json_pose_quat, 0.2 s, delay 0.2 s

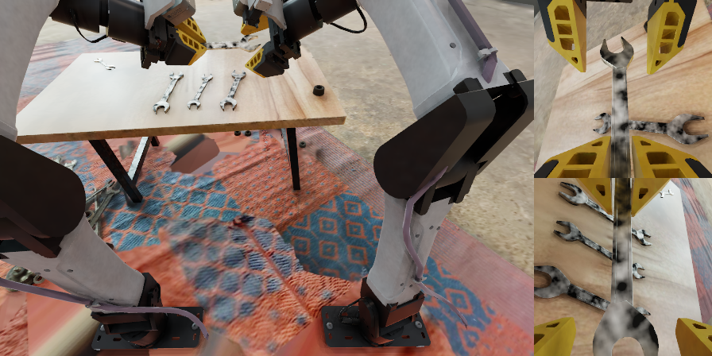R 381 24 389, 28 80 -52, 78 13 61, 62. L 355 111 402, 43 -79 -44, -81 -13 -57, 12. Camera -88 -3 554, 66 -1 -75, -1 -100 1
{"right": {"position": [0.381, 0.024, 0.389], "rotation": [0.107, -0.458, -0.743, -0.476], "gripper": 0.062}, "left": {"position": [0.355, 0.111, 0.402], "rotation": [0.102, 0.544, -0.651, 0.519], "gripper": 0.012}}

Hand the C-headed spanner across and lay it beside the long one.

{"right": {"position": [0.374, 0.031, 0.389], "rotation": [0.139, -0.454, -0.740, -0.477], "gripper": 0.022}, "left": {"position": [0.358, 0.112, 0.396], "rotation": [0.105, 0.552, -0.650, 0.513], "gripper": 0.000}}
